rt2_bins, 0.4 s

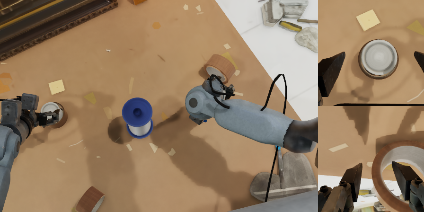R 507 -267 42, 42 -49 -76, 77 64 1, 43. L 530 336 118, 54 -21 -82, -37 -93 0, 90. Camera 112 67 1190, 30 -7 -95, -24 -97 0

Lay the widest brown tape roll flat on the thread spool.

0 129 126 128 128 128 128 148 128 128 128 128 128 128 27
